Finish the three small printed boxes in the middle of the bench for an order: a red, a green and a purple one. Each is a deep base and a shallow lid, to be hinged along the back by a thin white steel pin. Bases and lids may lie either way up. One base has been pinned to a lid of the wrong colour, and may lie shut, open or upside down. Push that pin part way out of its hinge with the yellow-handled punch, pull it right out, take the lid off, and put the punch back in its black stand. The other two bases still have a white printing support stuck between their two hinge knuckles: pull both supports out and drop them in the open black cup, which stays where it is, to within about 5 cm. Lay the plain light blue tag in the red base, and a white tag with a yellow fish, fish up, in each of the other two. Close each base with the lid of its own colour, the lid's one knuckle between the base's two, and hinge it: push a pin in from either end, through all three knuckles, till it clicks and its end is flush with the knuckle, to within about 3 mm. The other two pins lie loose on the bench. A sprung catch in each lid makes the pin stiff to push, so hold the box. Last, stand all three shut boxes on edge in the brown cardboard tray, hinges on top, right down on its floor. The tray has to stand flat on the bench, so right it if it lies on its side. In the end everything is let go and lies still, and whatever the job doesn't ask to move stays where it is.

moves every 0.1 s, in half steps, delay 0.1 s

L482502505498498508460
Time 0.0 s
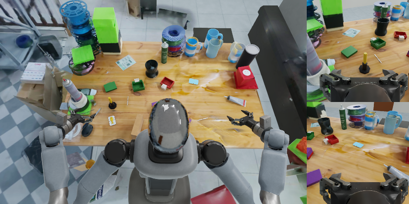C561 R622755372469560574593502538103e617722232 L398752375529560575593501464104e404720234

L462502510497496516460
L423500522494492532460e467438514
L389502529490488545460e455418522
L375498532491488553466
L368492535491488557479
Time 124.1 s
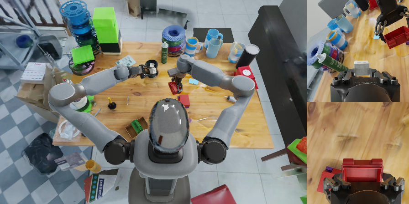C561 R540781432493600505466493594094e611688370 L495750455556562556513560421037e395674351

R627538482497518476490 L490538627538508546490e576502574
R619538484499518478490 L502554620536508542490
R615538484499518480490 L506560592528508533490
R613538484499518480490 L502556572523504525490
R607540487501516482490e515486485 L498542546515502515490
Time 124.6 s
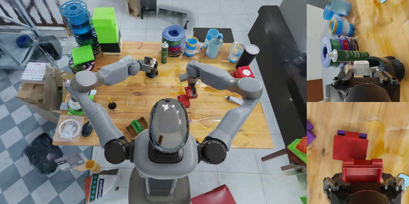C561 R572790428515599503481500598094e617684365 L496760483538559571481581444037e414673368

R599540487501516484490e511488487 L503532524506502508490
R574540488501512488490 L499512514
R548542494502508494490 L500504506
R524544493
R512542497
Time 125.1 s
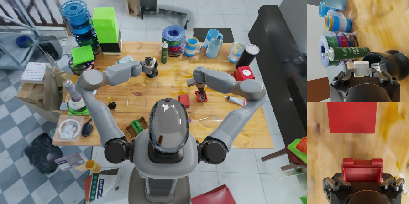C561 R591801426525597502492500600094e620684362 L496765488536557574476582448037e419676372

R502528498e487502511
R498516498e487494511
R498502502
hold
hold
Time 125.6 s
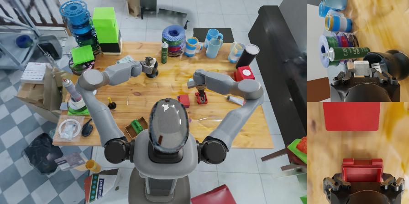C561 R592805426526597502493500600094e619685364 L496765488536557574476582448037e419676372

hold
hold
hold
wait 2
R500500500500500498514 L500500500500500500522
R500500500500500498511 L500502500500500500522
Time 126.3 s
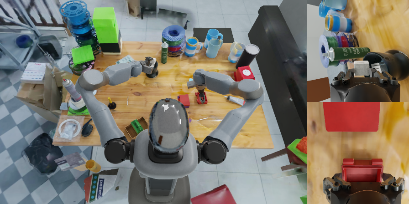C561 R592806426526597502493500600094e619685364 L496765488536557574476582448038e419676372

R500500500500500500509 L500502500500500500518
L500500498500500500506
hold
hold
hold
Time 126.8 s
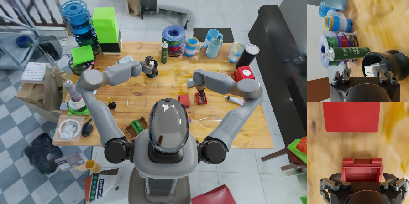C561 R592805426526597502492500600103e619685364 L496765488536557574476582448057e419677372

R500498500
R500496500 L498498500
R494480500 L498490500
R490464498 L498482500
R484454509502490498488 L500480500
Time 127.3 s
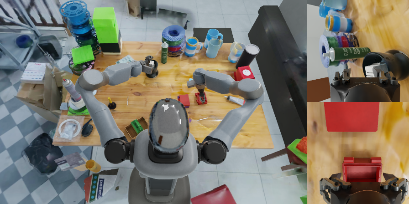C561 R591802426526597502493500600103e618683364 L496764488536557574475582449057e418676372

R483450517502482498488e482454501 L502484500
R482462539506464494491e472456507 L502490500
R485474557509450490500 L502496500
R483492561508442490500
R483498565508438490500
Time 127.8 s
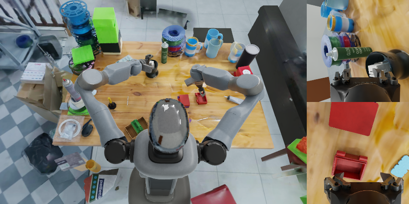C561 R587794436528595515463497593091e614675365 L496762488536557574475582449057e418675371

R485504569509436490500
R485508569509438490500
R485518569509436488500
R486524573509432488500
R489532563508440490500
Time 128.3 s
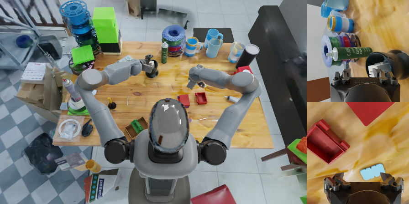C561 R582795455521590539416496554091e610675367 L496761488536557574476582448057e418675371

R493532556508450490500
R496524534506468494500
R499516518502482496500
R500508508500492498500
R500504502
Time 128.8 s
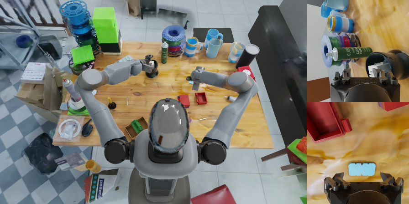C561 R580801466511587549403499523091e608677370 L496761488536557574476582448057e418675371

hold
hold
R498518498
R498534498
R500536502
R502526510
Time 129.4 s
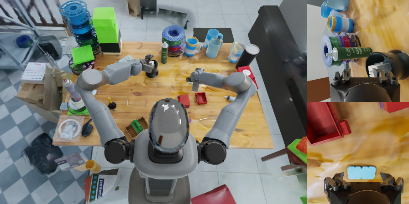C561 R580806466511587548402500522091e607680371 L496761488536557574476582448057e418675371

R502516510
R502512504
R500506502
hold
hold
